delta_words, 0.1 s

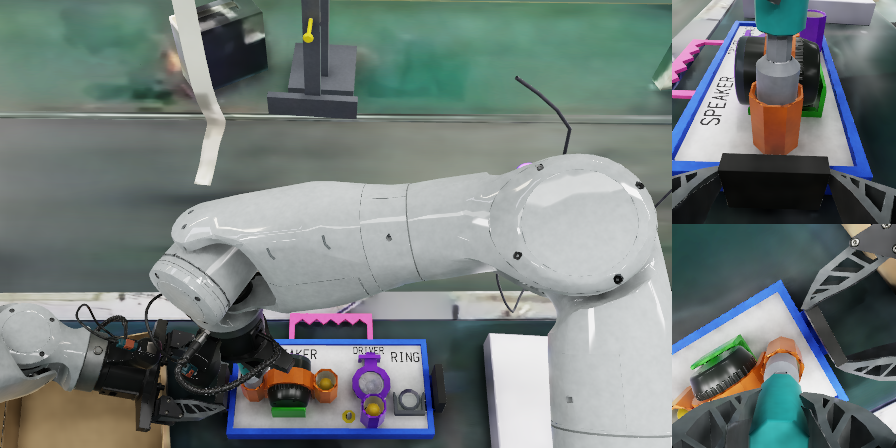R -102 728 305, 0 100 1, -85 0 52, 24. L -155 815 304, 87 50 0, 0 0 -100, 56. Camera 855, 1 81 58, 100 -1 0

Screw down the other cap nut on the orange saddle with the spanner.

R right 2 down 5 cw 16 tipright 1 close 4 L tipaway 0 close 41
